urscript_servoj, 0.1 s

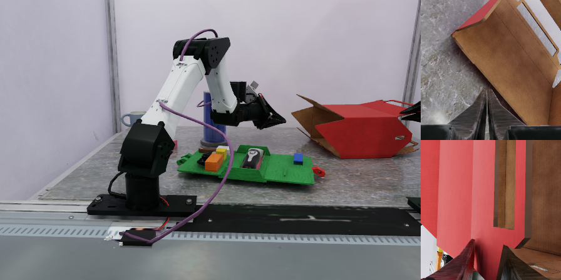R joints -36 109 63 -9 -71 18, 388 -382 128, 70 67 -26, 3 -39 -92, 16. L joints -24 139 81 55 34 -43, 504 -42 86, 54 -84 -4, -58 -40 71, 0. Camera -551 157 300, 96 4 -26, 4 -100 0
servoj([-0.6332, 1.9022, 1.1032, -0.1634, -1.2448, 0.3162]) # right
rq_move(207) # right
servoj([-0.4156, 2.4243, 1.4187, 0.9637, 0.5859, -0.7568]) # left
rq_move(255) # left

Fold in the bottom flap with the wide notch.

servoj([-0.6794, 1.7801, 0.9423, -0.0363, -1.2646, 0.3853]) # right
